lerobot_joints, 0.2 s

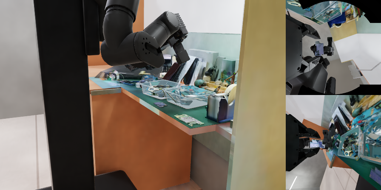R joints 21 -27 25 -148 -157 -21 -63, 202 65 211, 7 90 -44, -95 -8 -31, 40. L joints -49 65 -110 -105 102 -1 -71, 199 70 203, -5 -94 34, -32 33 89, 82. Camera -297 -996 322, 37 89 -26, 92 -39 0
{"right_j1.pos": 21.1, "right_j2.pos": -26.9, "right_j3.pos": 24.5, "right_j4.pos": -148.0, "right_j5.pos": -157.3, "right_j6.pos": -20.9, "right_j7.pos": -62.7, "right_grip.pos": 37, "left_j1.pos": -49.0, "left_j2.pos": 64.8, "left_j3.pos": -110.2, "left_j4.pos": -104.9, "left_j5.pos": 102.4, "left_j6.pos": -1.0, "left_j7.pos": -71.1, "left_grip.pos": 76}

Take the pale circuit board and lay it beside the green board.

{"right_j1.pos": 20.0, "right_j2.pos": -27.2, "right_j3.pos": 24.2, "right_j4.pos": -147.5, "right_j5.pos": -158.1, "right_j6.pos": -20.2, "right_j7.pos": -63.8, "right_grip.pos": 27, "left_j1.pos": -48.9, "left_j2.pos": 65.0, "left_j3.pos": -110.3, "left_j4.pos": -104.3, "left_j5.pos": 102.3, "left_j6.pos": -1.0, "left_j7.pos": -71.9, "left_grip.pos": 78}
